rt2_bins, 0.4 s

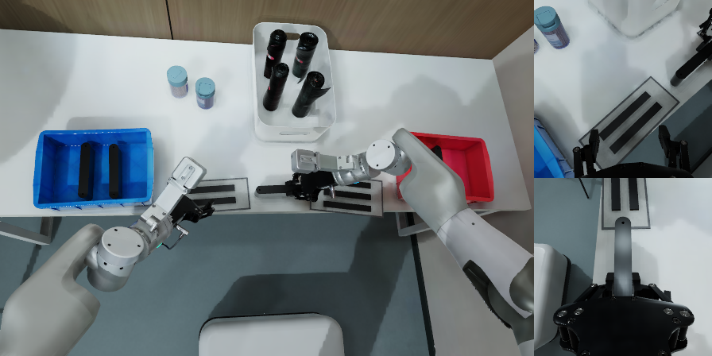R 530 18 55, -3 60 -80, 100 6 0, 21. L 490 250 126, 59 -39 -71, -56 -83 0, 71. Camera 298 210 875, 29 -15 -94, -2 -99 15

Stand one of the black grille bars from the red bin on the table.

0 128 128 119 128 128 128 224 128 128 128 128 128 128 0
